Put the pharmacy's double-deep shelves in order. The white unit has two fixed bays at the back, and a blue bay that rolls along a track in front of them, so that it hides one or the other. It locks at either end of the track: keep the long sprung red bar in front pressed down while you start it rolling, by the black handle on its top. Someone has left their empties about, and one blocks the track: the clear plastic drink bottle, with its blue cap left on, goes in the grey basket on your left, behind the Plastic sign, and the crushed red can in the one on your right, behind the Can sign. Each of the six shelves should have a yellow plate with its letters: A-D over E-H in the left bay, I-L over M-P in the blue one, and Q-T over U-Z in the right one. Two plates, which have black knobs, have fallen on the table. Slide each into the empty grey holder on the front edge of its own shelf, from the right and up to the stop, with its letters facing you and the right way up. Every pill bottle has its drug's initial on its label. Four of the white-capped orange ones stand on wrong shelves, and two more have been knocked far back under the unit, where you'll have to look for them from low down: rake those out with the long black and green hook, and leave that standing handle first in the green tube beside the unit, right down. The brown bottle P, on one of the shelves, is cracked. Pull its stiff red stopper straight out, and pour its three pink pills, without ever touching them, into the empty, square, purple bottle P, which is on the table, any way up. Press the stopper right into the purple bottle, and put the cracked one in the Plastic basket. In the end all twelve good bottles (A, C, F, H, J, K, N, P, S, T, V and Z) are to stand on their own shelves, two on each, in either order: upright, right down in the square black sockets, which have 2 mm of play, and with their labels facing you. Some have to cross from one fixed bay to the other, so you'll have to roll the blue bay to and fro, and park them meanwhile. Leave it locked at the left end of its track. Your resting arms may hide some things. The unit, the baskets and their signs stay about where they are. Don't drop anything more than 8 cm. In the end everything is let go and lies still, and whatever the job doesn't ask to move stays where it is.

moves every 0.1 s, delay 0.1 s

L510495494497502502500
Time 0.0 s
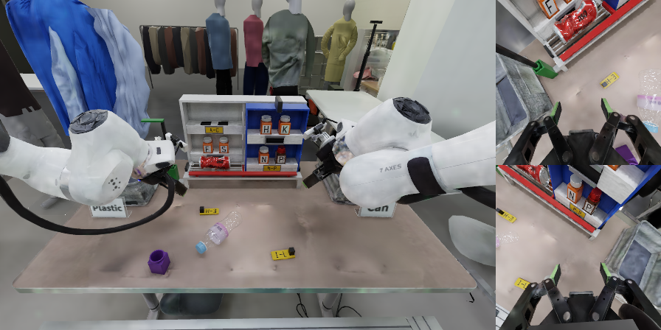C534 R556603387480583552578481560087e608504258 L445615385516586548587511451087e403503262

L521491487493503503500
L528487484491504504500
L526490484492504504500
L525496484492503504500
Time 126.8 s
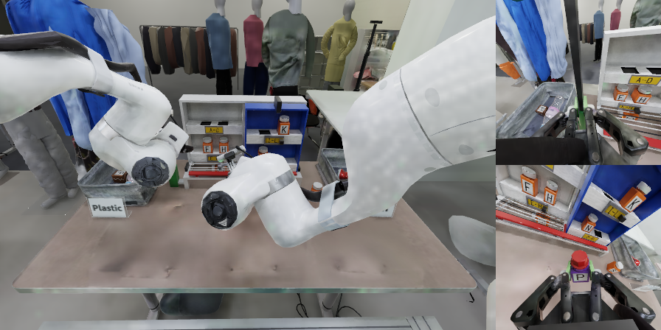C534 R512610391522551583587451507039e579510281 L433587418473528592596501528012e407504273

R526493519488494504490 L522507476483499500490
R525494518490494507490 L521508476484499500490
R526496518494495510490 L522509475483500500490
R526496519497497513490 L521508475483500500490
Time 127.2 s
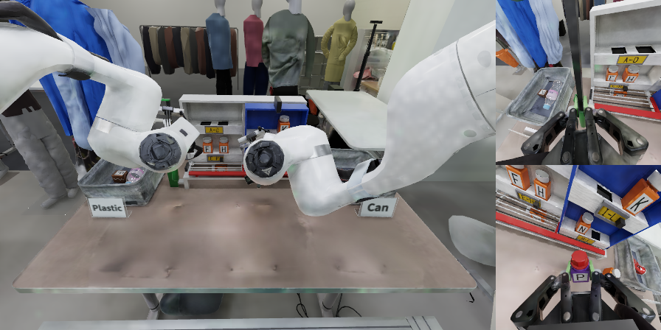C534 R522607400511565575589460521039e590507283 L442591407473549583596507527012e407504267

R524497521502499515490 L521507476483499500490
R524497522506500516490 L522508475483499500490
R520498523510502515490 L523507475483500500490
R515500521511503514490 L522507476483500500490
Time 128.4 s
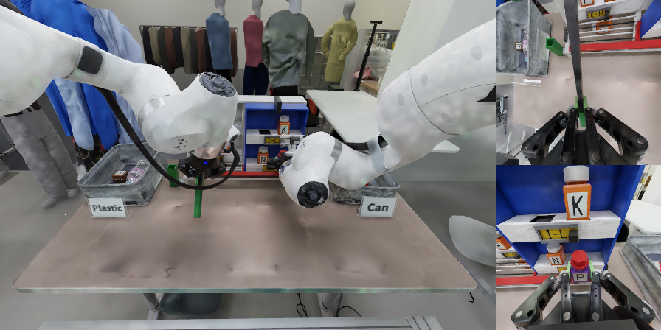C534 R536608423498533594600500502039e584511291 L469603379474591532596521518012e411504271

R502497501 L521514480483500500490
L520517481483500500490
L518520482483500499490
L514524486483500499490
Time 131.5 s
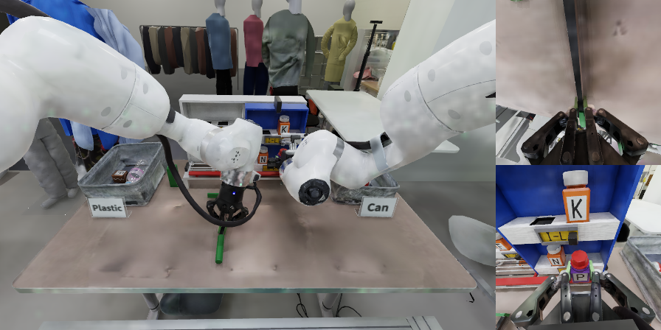C534 R537607424498534594600500502039e586511292 L484638362475593474596526503012e430518301

R498503527 L500499500499500500530
R497504527 L500500500499500500520
R498504522 L503487504500501499511
R499505519 L506475507501502498500
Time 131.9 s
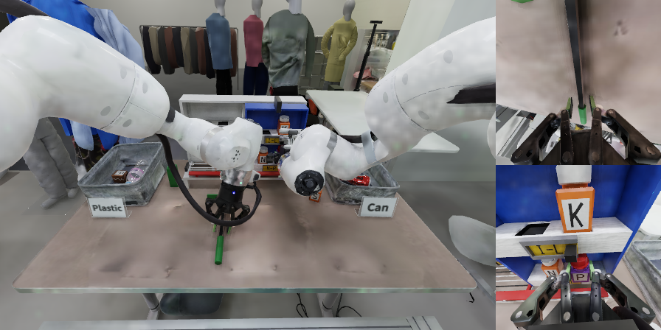C534 R537607433498534594600500502039e582514297 L484637363475593474596526503042e429517300

R499507510 L499465507502508496500
R498510504e502504509 L492467504504513494500
R498510500e505502508 L487472502506515492500
R501509501 L486473502506515491500
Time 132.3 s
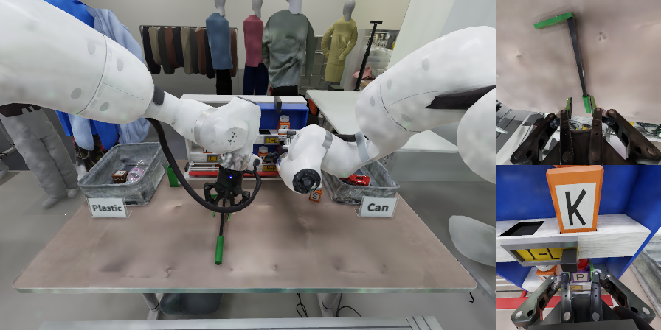C534 R536610437498534594600500502039e580516300 L484624366479596482598520490042e425513294

R499506499 L483475503506515492500
R499504500 L481477504506516492500
R499504500 L478481505506516491500
R499504500 L475484505505516491500
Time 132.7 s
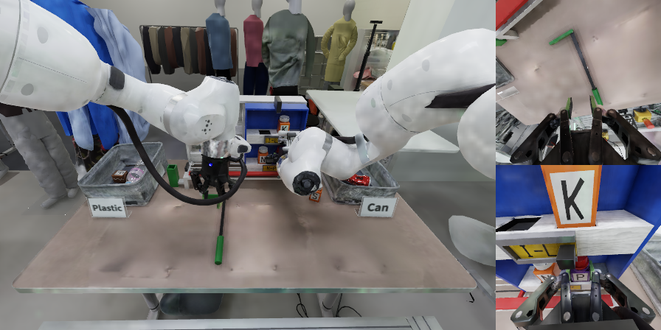C534 R537611437498534594600500502039e581516302 L477613368488599495594510468042e416507281

R499504500 L472488507505516491500
R499504500e505501504 L472490506506516491500
R499504500e506500505 L471493506506516491500
R500504499 L470494506506516491500
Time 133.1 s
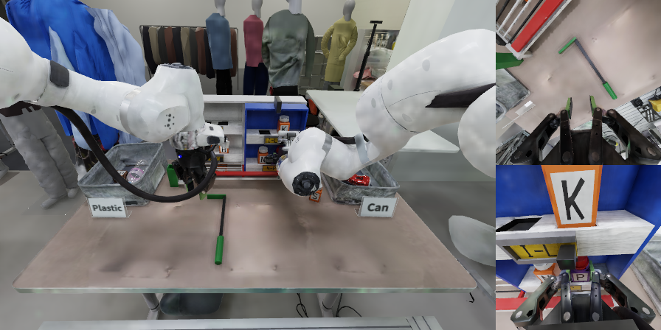C534 R536611437498533594600500502039e582516302 L465607371501600505584502446042e408504270

R500504499 L471496508506515491500
R500504499 L471497507506515491500
R500504499 L471498506505516491500
R500504499 L471498507506516491500
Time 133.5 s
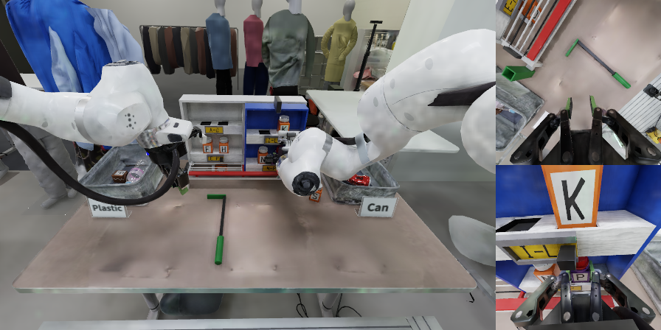C534 R536611437498533594600500502039e583516303 L452605374515598512570498428042e400503262

R500504499 L471497508506516491500
R500504499 L472497507506516491500
R500504499e505500503 L484498504503510495500
R500504499e506500503 L487499503503508496500
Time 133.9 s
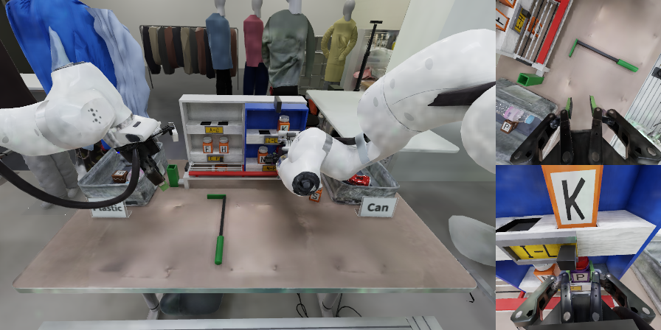C534 R536611437498533594600500503039e583516303 L440604377529594515552497414042e395504259

R501504498 L488498503503510495500
R501504498 L480498505503509493500
R501504498 L488498502502506496500
R501504498 L496498502502505498500
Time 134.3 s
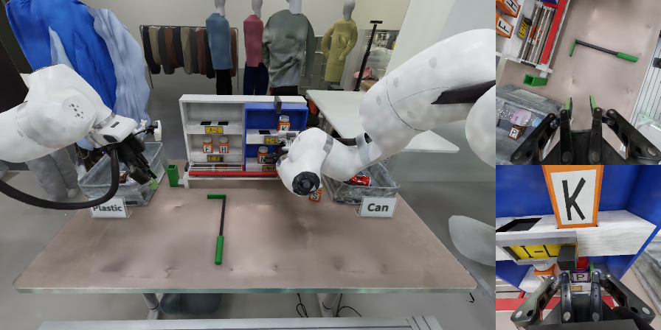C534 R536611437498533594600500503039e584516304 L434603379537592515541498409042e392504259

R501504498 L494498503502505498500
R501504498 L490499503501504497500
R501504498 L493499502501504497500
R501504498 L496499503501504498500
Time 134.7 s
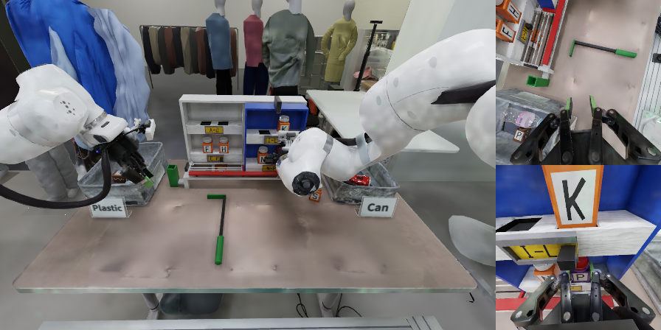C534 R536611437498533594600500503039e584516304 L431603380541590515534500406042e390504259

R501504498e506500503 L494500503501504498500
R501504498e506500503 L493499502501504498500
R501504499 L495499502501503498500
R501504498 L498500501
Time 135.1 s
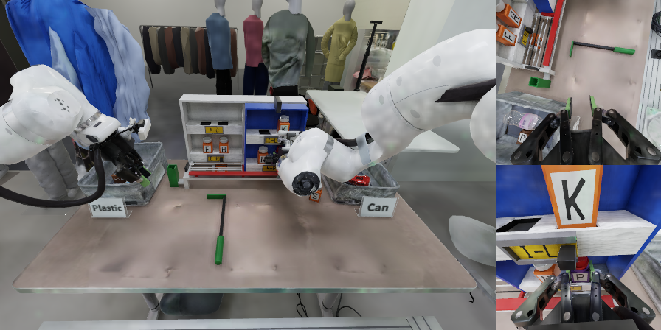C534 R536611437497533594600500503039e586516304 L428602380544589514529500404042e390504260

R501504498
R501504498
R501504498
R501504498
R501504498
R501504498
R501504498
R501504498
R501504498
R501504498
R501504498
R501504498
R501504498499500500516
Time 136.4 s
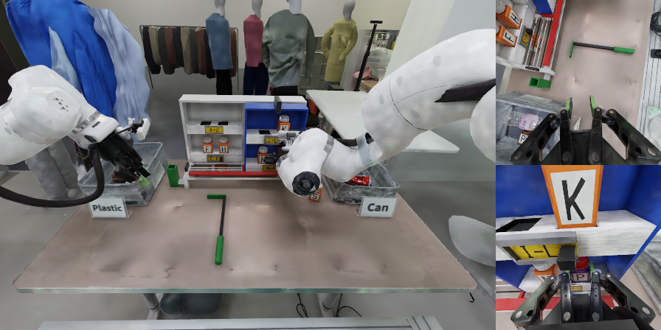C534 R536611437497533594600500503039e586516304 L428602381545588514528500404042e390504260

R501503497499500500516
R501503497499500500516
R501499500500500500510
R500493488
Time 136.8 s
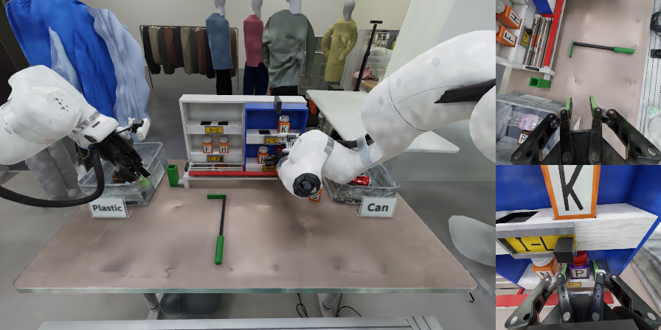C534 R537613436497534594600500503055e586516304 L428602381545588514528500404042e390504260

R500493473
R502491463
R502491464
R501494466499501499500
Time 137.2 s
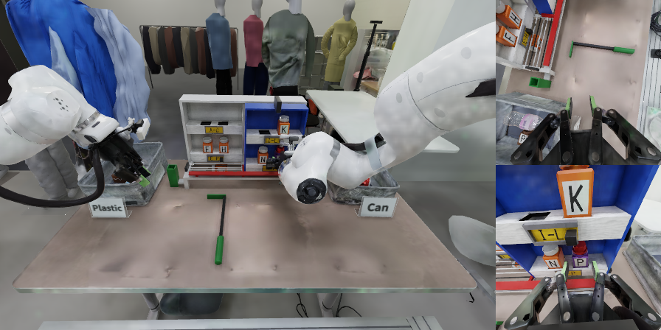C534 R536610426497534594600501503055e589512297 L428602381545588514528500404042e390504260

R499493466
R494494467496500499495
R490497468494500500495
R484499470491500500500
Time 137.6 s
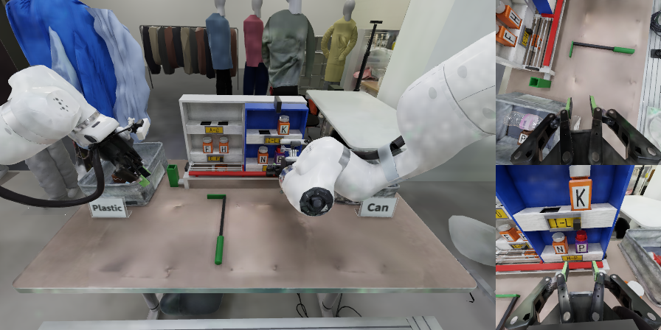C534 R534609412497538592600500503052e593508288 L428602381545588514528500404042e390504260

R482501471490500499500
R481501472489500499500
R482501473490501499500
R481501472490501499500
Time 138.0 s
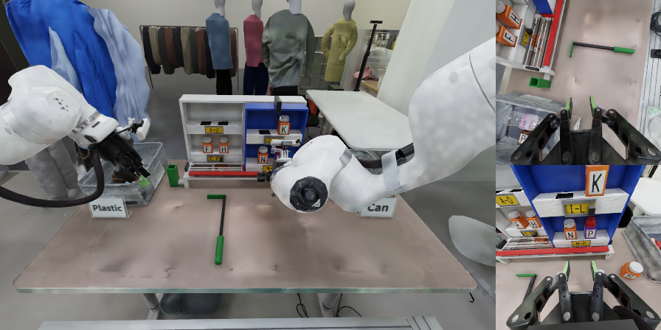C534 R526609400497551586600500503050e594506283 L428602381545588514528500404042e390504260

R481501471489500499500
R482500472489500499500
R482501472489500500500
R481502471489500499500
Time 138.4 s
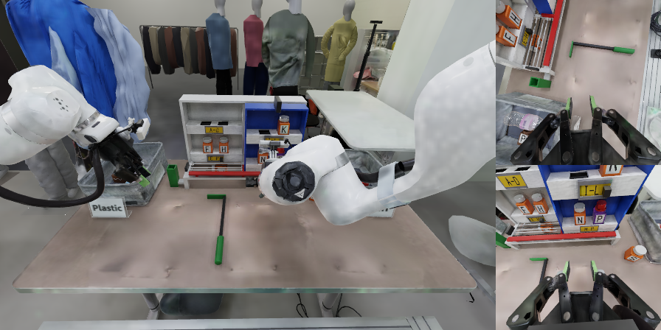C534 R518610389498564577600500503050e595505280 L428602381545588514528500404042e390504260

R481501472489500499500
R482500473489500499500
R481501472490500499500
R481501472490500499500
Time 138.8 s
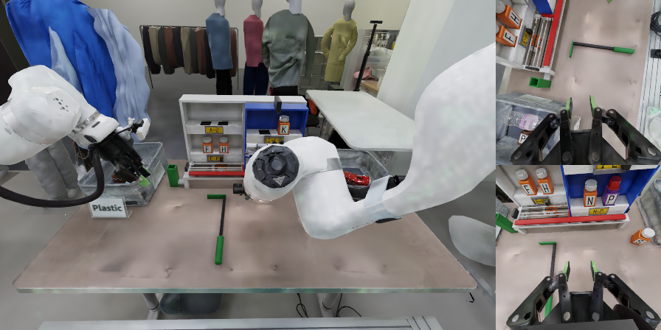C534 R510611377498576566600500503050e595505277 L428602381545588514528500404042e390504260

R481500472489500499500
R481501473489500500500
R481502473489500499500
R480504472489500499500
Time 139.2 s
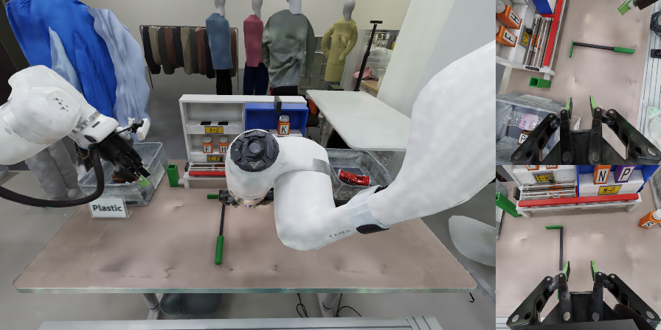C534 R501612365498585553600500503050e593505276 L428602381545588514528500404042e390504260

R479504473489500499500
R480506474489500500500
R481509474489500500500
R489506485494500499500
